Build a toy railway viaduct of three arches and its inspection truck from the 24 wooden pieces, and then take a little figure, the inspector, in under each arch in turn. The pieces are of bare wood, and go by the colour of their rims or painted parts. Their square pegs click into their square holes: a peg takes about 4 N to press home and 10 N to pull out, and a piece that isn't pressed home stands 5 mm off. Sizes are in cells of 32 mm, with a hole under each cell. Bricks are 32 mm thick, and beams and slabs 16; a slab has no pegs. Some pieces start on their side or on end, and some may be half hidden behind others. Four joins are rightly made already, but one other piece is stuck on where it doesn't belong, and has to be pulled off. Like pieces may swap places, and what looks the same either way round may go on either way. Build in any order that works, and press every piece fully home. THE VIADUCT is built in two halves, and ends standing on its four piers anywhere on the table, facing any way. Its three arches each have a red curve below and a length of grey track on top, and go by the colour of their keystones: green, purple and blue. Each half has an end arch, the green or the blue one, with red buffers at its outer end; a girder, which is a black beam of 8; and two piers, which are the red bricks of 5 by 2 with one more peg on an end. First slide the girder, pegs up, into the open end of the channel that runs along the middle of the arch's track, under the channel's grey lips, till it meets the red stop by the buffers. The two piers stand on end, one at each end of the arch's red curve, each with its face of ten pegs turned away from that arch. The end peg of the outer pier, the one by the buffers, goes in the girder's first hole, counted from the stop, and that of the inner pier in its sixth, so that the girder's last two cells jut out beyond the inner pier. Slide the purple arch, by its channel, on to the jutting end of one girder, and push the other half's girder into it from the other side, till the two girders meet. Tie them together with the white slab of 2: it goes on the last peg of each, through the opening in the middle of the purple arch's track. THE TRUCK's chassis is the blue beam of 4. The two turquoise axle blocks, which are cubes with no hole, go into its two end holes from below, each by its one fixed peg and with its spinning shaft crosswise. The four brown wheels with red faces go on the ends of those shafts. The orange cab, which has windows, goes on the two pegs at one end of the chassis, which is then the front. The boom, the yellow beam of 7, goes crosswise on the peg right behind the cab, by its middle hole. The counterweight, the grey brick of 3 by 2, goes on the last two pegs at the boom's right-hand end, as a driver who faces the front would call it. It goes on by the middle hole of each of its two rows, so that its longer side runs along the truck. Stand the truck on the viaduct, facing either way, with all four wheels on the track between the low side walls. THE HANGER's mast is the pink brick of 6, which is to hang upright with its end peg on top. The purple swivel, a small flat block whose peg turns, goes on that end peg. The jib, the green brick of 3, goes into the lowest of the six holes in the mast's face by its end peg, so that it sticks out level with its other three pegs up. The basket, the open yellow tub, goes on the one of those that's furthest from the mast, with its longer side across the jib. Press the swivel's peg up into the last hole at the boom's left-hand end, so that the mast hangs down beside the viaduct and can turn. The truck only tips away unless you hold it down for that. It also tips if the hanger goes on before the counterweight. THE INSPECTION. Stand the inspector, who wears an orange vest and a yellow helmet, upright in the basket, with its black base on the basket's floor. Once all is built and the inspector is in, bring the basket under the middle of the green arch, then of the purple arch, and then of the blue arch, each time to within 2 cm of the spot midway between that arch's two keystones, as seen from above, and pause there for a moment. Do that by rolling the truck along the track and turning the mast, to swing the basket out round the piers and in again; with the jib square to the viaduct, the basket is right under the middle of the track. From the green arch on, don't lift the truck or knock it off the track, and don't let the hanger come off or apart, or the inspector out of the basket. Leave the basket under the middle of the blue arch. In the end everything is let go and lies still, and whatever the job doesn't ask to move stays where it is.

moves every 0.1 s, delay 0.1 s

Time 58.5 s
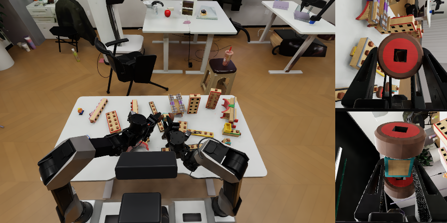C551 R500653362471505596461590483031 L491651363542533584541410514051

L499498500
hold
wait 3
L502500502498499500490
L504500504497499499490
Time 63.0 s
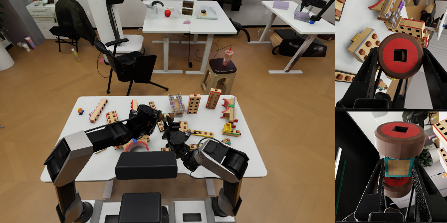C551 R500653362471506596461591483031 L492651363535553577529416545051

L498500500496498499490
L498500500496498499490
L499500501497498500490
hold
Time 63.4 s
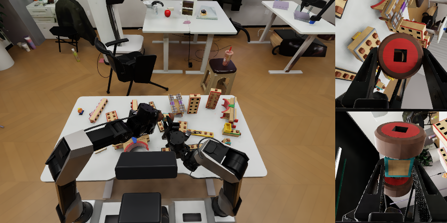C551 R500653362471506596461591483031 L492651364534556576526417549051

hold
hold
hold
hold
hold
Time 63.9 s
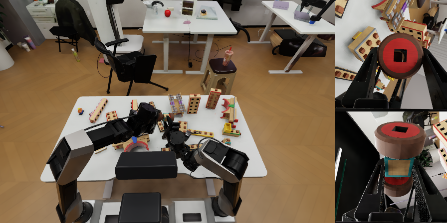C551 R501653362472506596461591483031 L492651364533557575526418550051

hold
hold
L499501499
L499502499499501501490
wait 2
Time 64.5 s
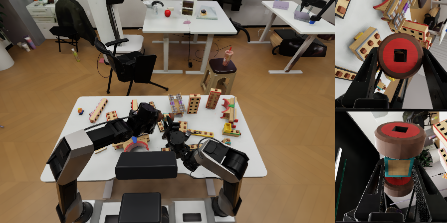C551 R501653362472506596461591483031 L492651364533558575527418551051

hold
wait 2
L502499499
L502499498501501500490
L502499498
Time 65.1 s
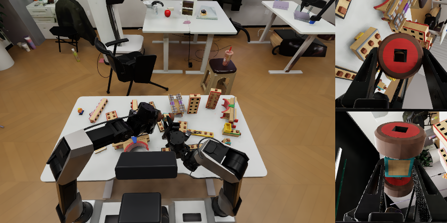C551 R501653362472506596461591483031 L492651364533558575527419551051

L502500498502501500490
L502499498
L502499498
L502499499
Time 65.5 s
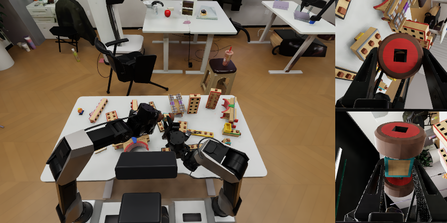C551 R501653362472506596461591483031 L492652363533557575528418550051

L502499499
L502499499
L501499499
hold
hold
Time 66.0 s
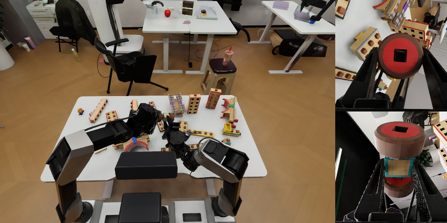C551 R501653362472506596461591483031 L492652363533557575528418550051

hold
L501500500
L502500500500499499490
L503501500
L504501500
L502501500
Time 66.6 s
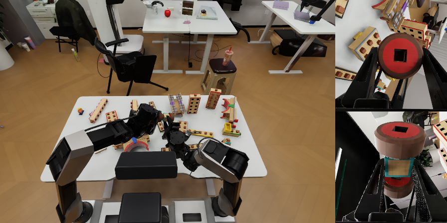C551 R501653362472506596461591483031 L492651363533556576527417549051

L502501500
L502501500
L502501500
hold
hold
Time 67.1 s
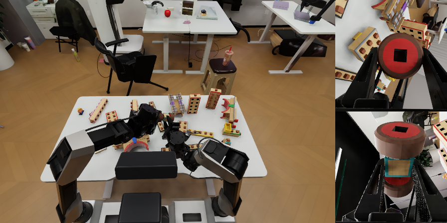C551 R501653362472506596461591483031 L493651363533556576527417549051

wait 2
R496496498501498501490 L504502498499501500490
R492493497502496502490 L508504497499502499490
R490491496503495502490 L510505496499503499490
R487489495503494503490 L513507494498504499490
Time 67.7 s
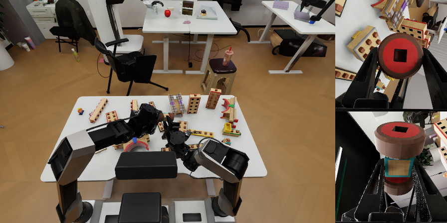C551 R500653362471505595460590483031 L493651363534556576526417549051

R485488494503493503490 L515509493498505499490
R482485492504491504490 L518511492498506499490
R486490494503493503490 L514508494498504500490
R490493495502496502490 L510506495499503500490
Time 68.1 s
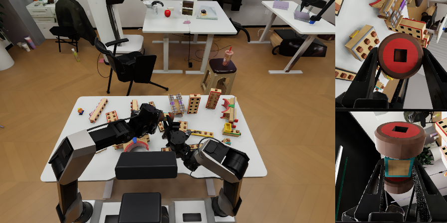C551 R501652363470504595460590484031 L494651364534555576526417549051

R492495496501497501490 L508507495499502500490
R493497497500498501490 L506505496
R495498498500498501490 L504504497499501501490
R497499499500499500490 L502502498
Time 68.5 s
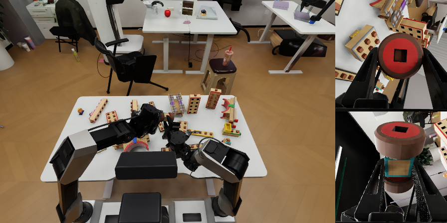C551 R501653362471505595461591483031 L494652364534556576526417549051

R499501500500500500490 L501501499500500501490
R501502501500501499490 L499500500
R502502501
hold
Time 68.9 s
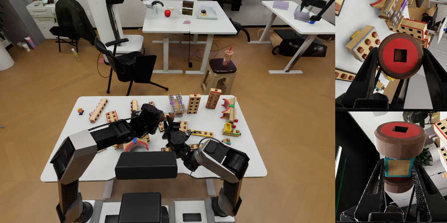C551 R501653362471505595461591483031 L495652364533556576526417549051

hold
hold
hold
L499501501500500500521
L499500501500499500521
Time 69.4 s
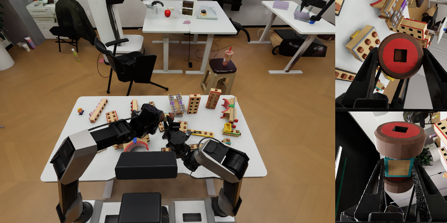C551 R501653362471505596461591484031 L495652364534556576526417549054

L499500501500499500517
hold
hold
hold
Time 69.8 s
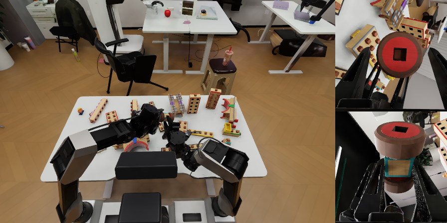C551 R501653363471505596461591484031 L495652364534556576526417549071

hold
L496495494
L494490488
R497497498501497500490 L487485480499499500471
R495494497502493500490 L481483477498497499471
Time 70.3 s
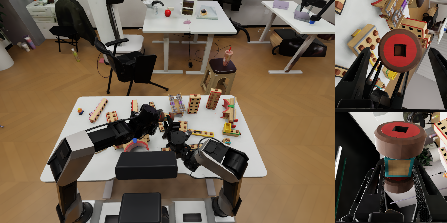C551 R500653362470505595461591483031 L493650361533556576526417550065

R495492496504490499490 L471494485494493499484
R496490496505490499490 L466505495491490499500
R498493497503492500490 L469510501492491500500
R497492496503492500490 L468512503492490501500
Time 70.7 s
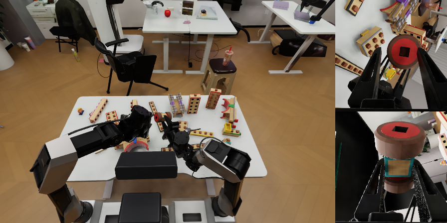C551 R497650361457501590465592483031 L483648356527561574518421559043

R496491496505490499490 L465512503490489500500
R497491496504491500490 L469509503492491500500
R498493497503492500490 L469509503492490500500
R495491496505490499490 L466512502490489499500
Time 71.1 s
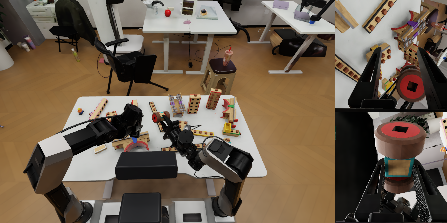C551 R495648359445496583468593483031 L471652357517570570509429569043

R497492497504492499490 L469510503492490500500
R498492497503492500490 L468509503492490500500
R496490495504490499490 L466511503490489499500
R497491497504492499490 L469510503492490499500
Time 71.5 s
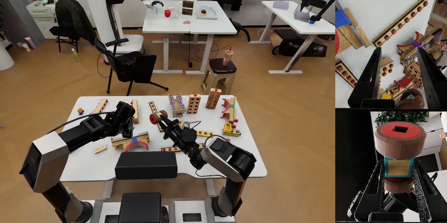C551 R493645356433493574471594483031 L459657357509578562498438578043

R497491497504492500490 L469510503492490500500
R495490496505490500490 L466511502490489499500
R496491498504492500490 L469510503492490500500
R496491498504492500490 L469509503492489500500
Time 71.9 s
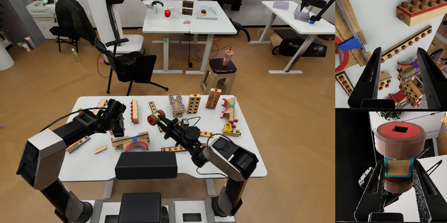C551 R490642354423489563475596485031 L444661358500585552484448584043

R495490497505490499490 L467512502490488499500
R496492498504492499490 L470510503492490499500
R496492499504492500490 L469510503492490499500
R494491496504489500490 L467511503490488499500
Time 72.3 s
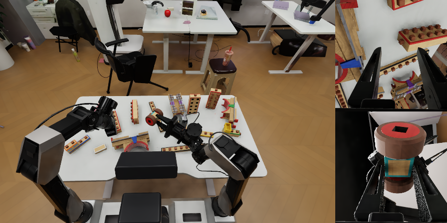C551 R488639352416487552477596487031 L434665358496590543473458586043

R496492498504492499490 L469511504491489500500
R496492499504492499490 L470511504491490500500
R495491497504490499490 L467511502491489499500
R496492499504492500490 L470510503492489499500
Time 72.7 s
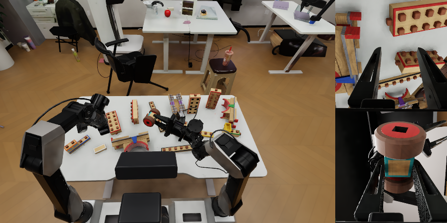C551 R486636350409485538480597490031 L422669358491595531460469586043

R496492498504492500490 L470510502491489499500
R494492497504490499490 L467511503490488499500
R496492498504492499490 L470510503492489499500
R496491498504491500490 L470511503492490499500
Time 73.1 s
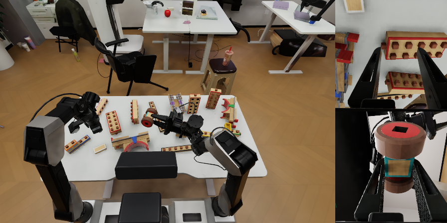C551 R484633348404484525482598492031 L410673359489598517447479582043

R494491497504489499490 L467511502490489499500
R495493499503492499490 L470510503492489499500
R496493499503493500490 L473510503493490499500
R496493498503492500490 L475509502493491499500
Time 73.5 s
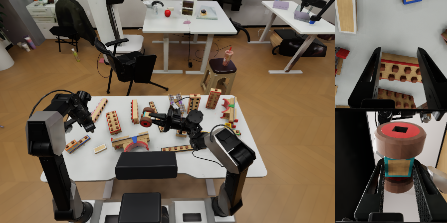C551 R482630346402484511483599495031 L398677359489599505436489576043

R496494499503493500490 L476508502493492499500
R497495500502495500490 L480508502494493499500
R499497501 L489505502497496499500
R499497500501497499490 L493505501498497499500
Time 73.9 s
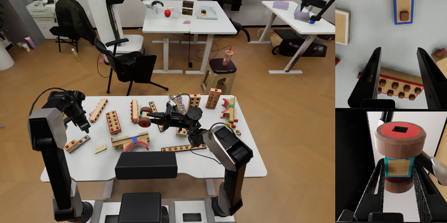C551 R480628345401484501484599498031 L390680359490599495428496570043

R498498499501497499490 L493506500498497499500
R499497500501497500490 L492506499498497499500
R499498500 L493507499498497499500
R499498501501498500490 L494506499498498500500
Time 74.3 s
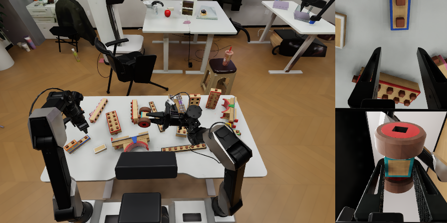C551 R480627344401484497484599499031 L388682359491599493426498567043

R499497500501497500490 L495506500498498500500
R499497500 L494506500498498499500
R499498501500499500490 L495504499
L497502499
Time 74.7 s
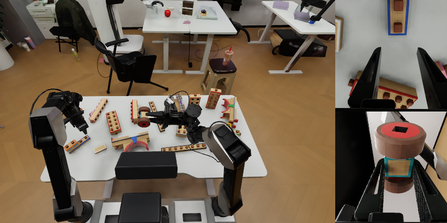C551 R479626344401484493484599500031 L386684359491599491425499566043

hold
hold
hold
L500506499
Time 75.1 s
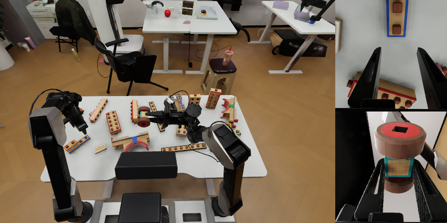C551 R479626344402484493484599500031 L385684359491599490424500565043

L500512498
L499518497499499500500
L498519497
L498515498
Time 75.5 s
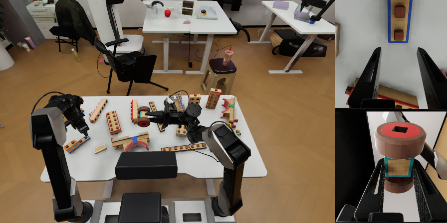C551 R479626344402484493484599500031 L385689358492599489424501565043

L498512497
L499510498
L499508499
L498507499
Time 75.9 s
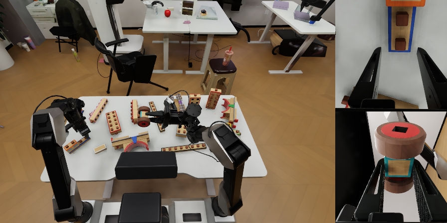C551 R479626344401484493484599500031 L385694358492599489424501565043

L498506499
L498506499
L499507500
L499506500
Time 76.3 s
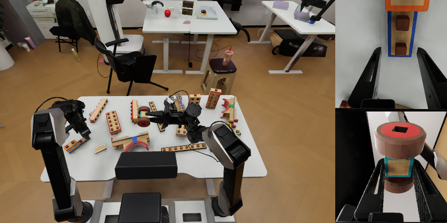C551 R479626344401484493484599500031 L385697357492599489424501565043

L499504499500500499460
L499502500500500500460
L500501500499500500473
L500501499499500500488
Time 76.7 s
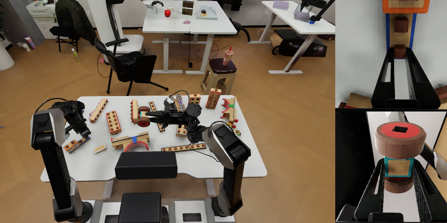C551 R479626344401484493484599500031 L384697358492599490424501565013

L500501499500500500488
L500501500500500500488
hold
hold
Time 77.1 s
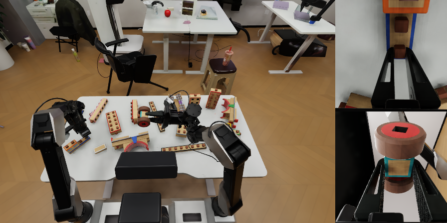C551 R479626344401484493484599500031 L384697358492599490424500565013

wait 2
R503502500500499499490 L500492500
R507503501 L501483500
R508503502500500499490 L509472499503502496490
R508503501499500499490 L516465499506504492490
R506503500 L513470498505503494490
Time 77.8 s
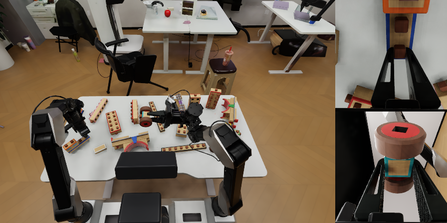C551 R482627344401486492486599499031 L388690357498600490425505566013

R503501499 L518474498506504492490
L526475496507506488490
L522479495505505491490
L521478494506505491490
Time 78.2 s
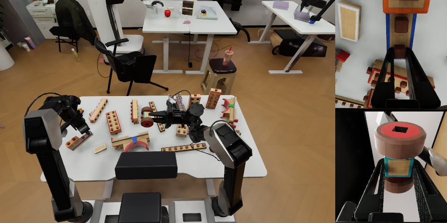C551 R482628345401486492486599498031 L394683356509600497430508571013

L526476494507506487490
L521480494506505490490
L521478494506505491490
L527476494507506488490
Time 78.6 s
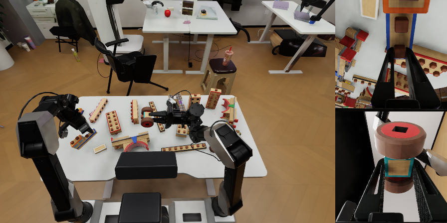C551 R483628344401486492486599499031 L403676355524597504436512576013

L522479494506505491490
L522479494506505491490
L527476493506507488490
L522480494506506490490
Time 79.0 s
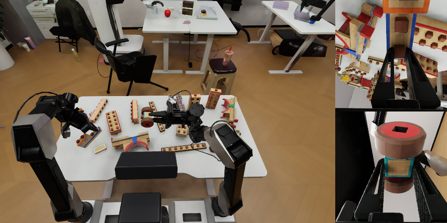C551 R483628344401486492486599499031 L413668353539592509444515582013

L521479493506505490490
L526476493507506488490
L522479494506505491490
L522479495507505490490
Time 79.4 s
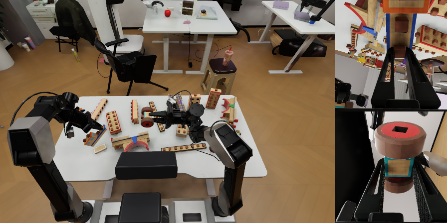C551 R483628344401486492486599499031 L423660351553584512453517587013

L526476494507506487490
L521479494506505491490
L522479494507505491490
L527475494508506487490
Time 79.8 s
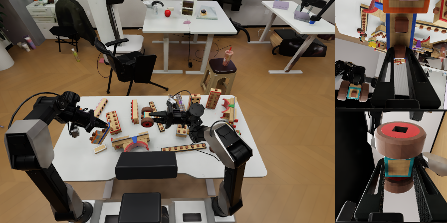C551 R483628344401486492486599499031 L431653350566574514462517591013

L522479493506505490490
L521479493507505490490
L526476493508506487490
L522480493506506490490
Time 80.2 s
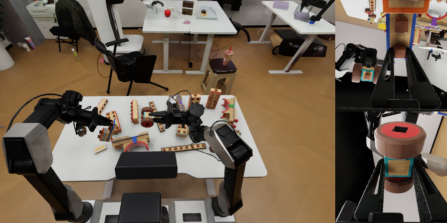C551 R483628344401486492486599499031 L441645348578561515471514595013

L522479492506506490490
L526475493507506488490
L522479493507505490490
L522479492508506490490
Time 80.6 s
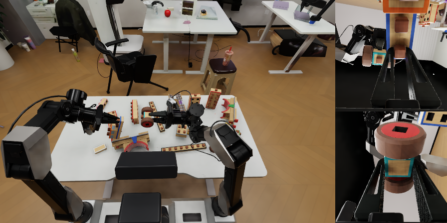C551 R483628344401486492486599499031 L450637347587547513480511597013

L523478492507506488490
L521479491507505490490
L518483491506504493490
L516486493505504493490
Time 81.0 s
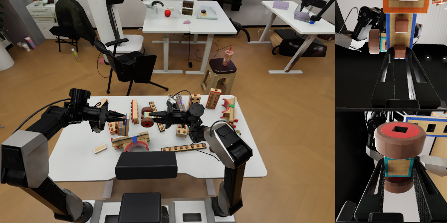C551 R483628344401486492486599499031 L458631346593534511486506599013

L514488494504504494490
L511490494504503496490
L508491494504502497490
L507493495503502498490
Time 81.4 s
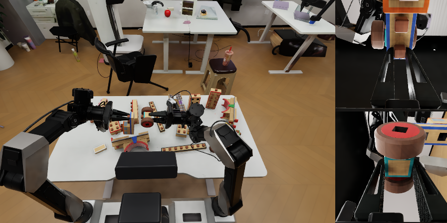C551 R483628344401486492486599499031 L464628345596528509490503599013

L507495497
L508496497
L508497498
L508497498501500499490
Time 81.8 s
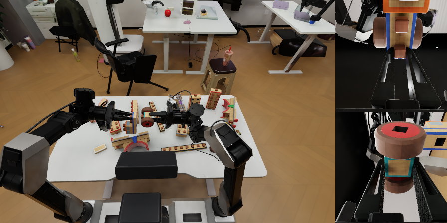C551 R483628344401486492486599499031 L466627344596526507492502600013

L505497498
L502498497
L500497498
L500496498
